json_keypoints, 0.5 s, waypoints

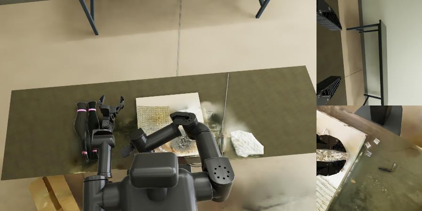R 242 77 44, 0 0 -100, 90 44 0, 18. L 585 236 138, 95 -14 -28, -15 -99 -2, 105. Camera 54 -21 1411, 32 -2 -95, -11 -99 -2
{"right": {"points": [242.7, 77.2, 163.7, 225.5, 69.1, 43.7, 259.3, 85.8, 43.7]}, "left": {"points": [471.1, 252.7, 171.4, 575.9, 174.3, 137.2, 594.5, 298.1, 139.3]}}

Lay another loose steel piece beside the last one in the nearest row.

{"right": {"points": [243.1, 77.1, 169.7, 229.9, 71.2, 49.8, 254.9, 83.7, 49.7]}}
